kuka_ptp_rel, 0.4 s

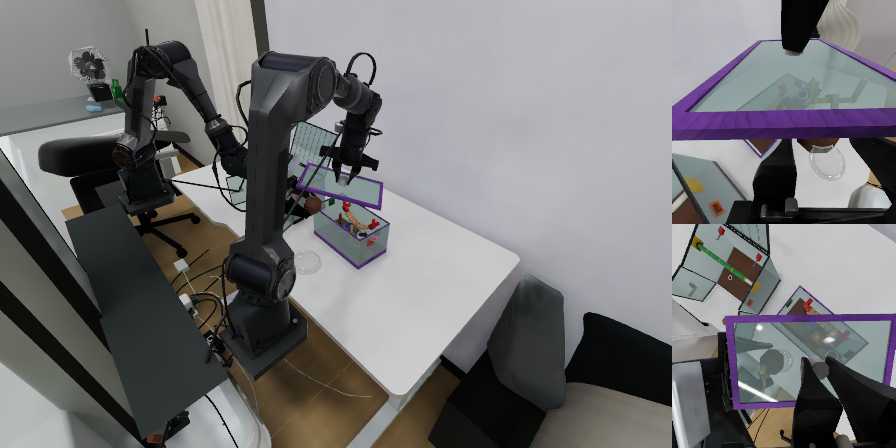R joints 17 108 -79 18 56 -26, 364 -119 246, 7 30 -95, 59 -78 -20, 22. L joints -51 119 -45 -1 -37 3, 282 -68 174, 50 -68 -54, -80 -59 -1, 74. Camera -149 -625 653, 55 57 -61, 72 -69 0

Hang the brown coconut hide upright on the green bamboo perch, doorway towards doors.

R: GRIP(0.0)
L: PTP_REL {A1 -0.09, A2 0.35, A3 -0.38, A4 -0.13, A5 0.14, A6 0.08}
L: GRIP(75.1)
